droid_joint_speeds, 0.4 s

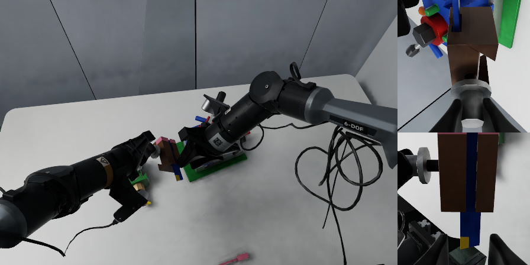R joints 32 111 -78 50 56 -5, 284 31 189, -14 69 -71, 11 -70 -70, 29. L joints -21 81 -35 77 -15 51, 318 118 193, 60 -52 -61, -14 68 -72, 17. Camera 10 48 710, 55 -8 -83, -14 -99 0

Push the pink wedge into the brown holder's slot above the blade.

[0.05, -0.02, 0.08, -0.05, -0.07, -0.10, 0.56, 0.09, 0.06, -0.03, -0.01, -0.05, 0.06, 1.00]
